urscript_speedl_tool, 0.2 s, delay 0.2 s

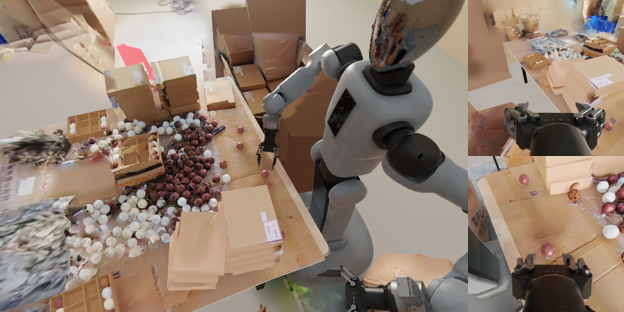R 141 1094 766, -10 82 -56, -99 0 17, 59. L 206 805 160, -79 59 16, 21 2 98, 102. Camera 1138, -1 80 61, 100 1 0

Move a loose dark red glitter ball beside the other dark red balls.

speedl(in_tool([0.000, 0.001, 0.013, -0.01, -0.01, 0.01]), a=5) # right
rq_move(180) # right
speedl(in_tool([0.000, 0.000, 0.000, 0.00, 0.00, 0.00]), a=5) # left
rq_move(0) # left
